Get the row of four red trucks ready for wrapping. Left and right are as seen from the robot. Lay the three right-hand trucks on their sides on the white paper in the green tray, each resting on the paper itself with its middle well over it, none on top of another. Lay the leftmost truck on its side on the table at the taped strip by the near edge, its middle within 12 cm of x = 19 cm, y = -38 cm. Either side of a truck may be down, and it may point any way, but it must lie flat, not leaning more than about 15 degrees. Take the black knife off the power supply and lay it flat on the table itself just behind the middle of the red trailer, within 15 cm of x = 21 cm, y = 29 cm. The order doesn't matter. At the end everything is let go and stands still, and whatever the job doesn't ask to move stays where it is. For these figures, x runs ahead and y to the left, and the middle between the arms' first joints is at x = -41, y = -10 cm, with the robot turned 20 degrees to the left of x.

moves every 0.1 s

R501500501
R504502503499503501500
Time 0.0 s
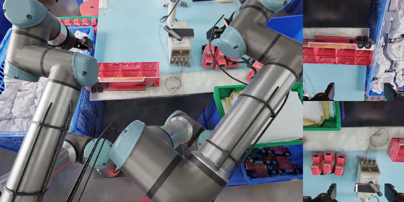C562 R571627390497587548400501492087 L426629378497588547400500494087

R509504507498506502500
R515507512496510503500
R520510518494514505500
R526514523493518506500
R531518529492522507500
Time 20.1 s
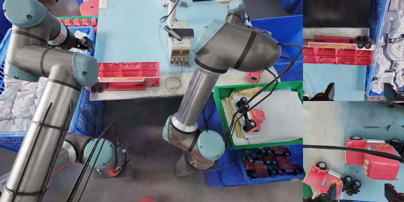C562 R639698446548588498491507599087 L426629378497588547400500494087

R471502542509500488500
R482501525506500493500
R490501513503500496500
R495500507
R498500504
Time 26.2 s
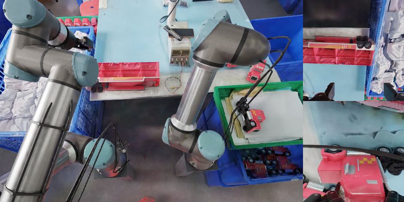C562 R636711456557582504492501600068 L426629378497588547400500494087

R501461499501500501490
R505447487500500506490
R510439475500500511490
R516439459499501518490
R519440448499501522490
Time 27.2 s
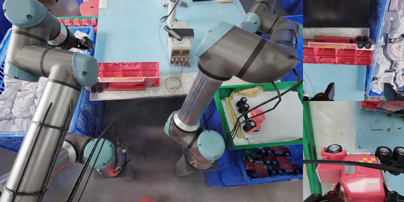C562 R644680433525597502493500600068 L426629378497588547400500494087

R523444434499501529490
R523444434499501529490
R523444434499501529490
R523444434499501528490
R523443434498501528490
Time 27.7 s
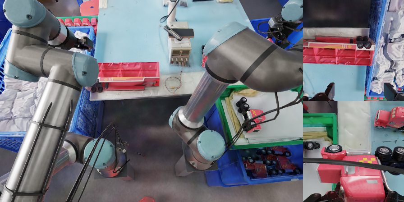C562 R651666415497600500493500600068 L426629378497588547400500494087

R523443434498501528490
R523444434498501529490
R517458450499501522490
R512471465500501515490
R506484480500501509490
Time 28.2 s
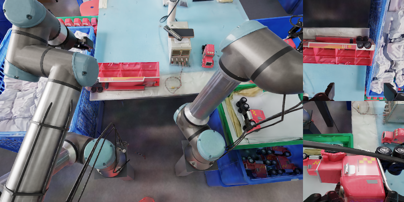C562 R657649396470595499495499600068 L426629378497588547400500494087

R503492490500501504490
R502497496
R502499498
hold
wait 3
R511518492498500504490
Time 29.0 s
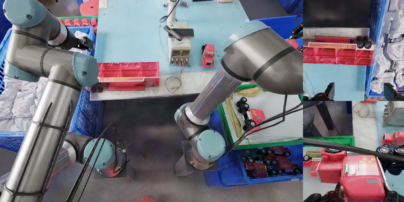C562 R657648394468595499495499600068 L426629378497588547400500494087

R534561467495500513490
R558616430492500527490
R552609433492500525490
R539586445494500520490
R537612420496501528490
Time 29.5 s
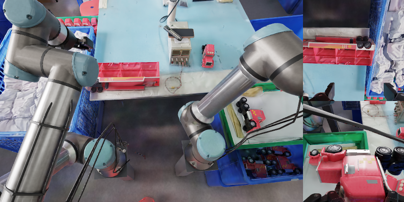C562 R670673379450586494495504600068 L426629378497588547400500494087

R526587437497501522490
R524620406499502533490
R515595425500502526490
R507606412503503531490
R501578434503502523490
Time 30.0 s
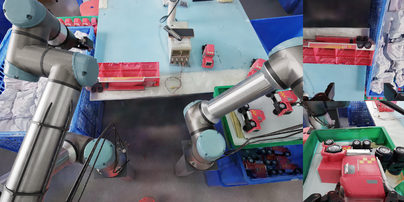C562 R677700358430571494496504600068 L426629378497588547400500494087

R497568441504502521490
R495545460503501514490
R496529475502501509490
R497516486501501505490
R498508493
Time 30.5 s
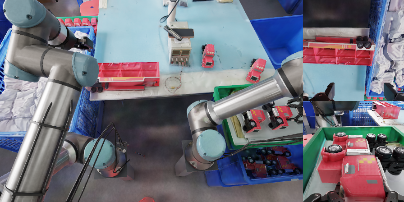C562 R676716344419558498497500600068 L426629378497588547400500494087

R498504497
R498502498
R498501499
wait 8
R500502500
R499504500
R499506500
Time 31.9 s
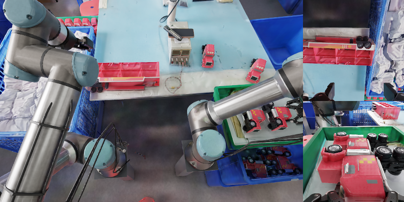C562 R675717343418557498497500600068 L426629378497588547400500494087

R498508500
R498508500
R498508500
R498508500
R498507500
